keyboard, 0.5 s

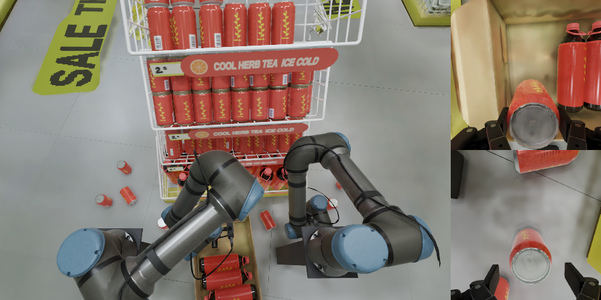R 456 1441 252, 0 100 0, -27 0 96, 87. L -52 1293 128, 0 100 1, 10 1 -99, 64. Camera 1564, 0 91 42, 100 0 0

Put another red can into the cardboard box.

R> f21 x14 L> f80 x19
